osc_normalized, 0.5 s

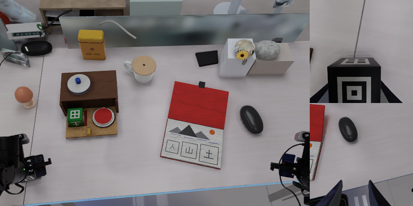R 233 -430 170, 63 -14 -77, -21 -98 0, 39. L 277 331 47, 35 9 -93, 22 -97 -1, 58. Camera 30 15 865, 49 -9 -86, -7 -100 7

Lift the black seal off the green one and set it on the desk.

[0.000, 0.000, 0.000, 0.000, 0.000, 0.000, 0.08, -0.007, 0.001, -0.012, 0.000, 0.006, 0.003, -0.82]
